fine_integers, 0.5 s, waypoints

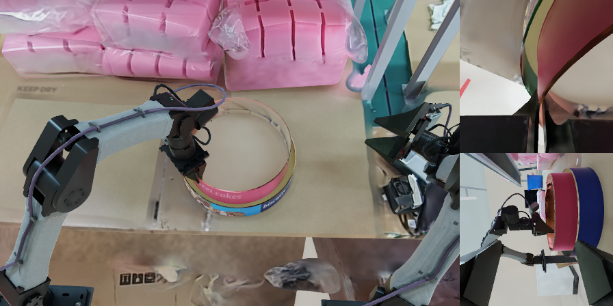R 420 -383 171, 58 82 -5, -2 -4 -100, 87. L 316 47 94, 0 -2 -100, 63 -78 1, 3. Camera -86 -83 987, 47 5 -88, 5 -100 -3
42026,-38317,17127,-15609,4943,-4760,8700,31636,4725,9412,29462,10432,-96,298

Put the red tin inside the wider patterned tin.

42026,-38317,17128,-15608,4941,-4760,8700,31041,4854,6390,29724,10527,-593,30
